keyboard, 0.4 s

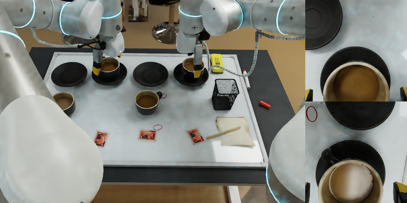R 184 762 835, 0 100 0, -13 0 99, 120. L -183 761 831, 0 100 0, -65 0 -76, 120. Camera 831, 1 77 64, 100 -1 0

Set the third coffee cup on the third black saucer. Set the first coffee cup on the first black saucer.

R> r23 L> r23
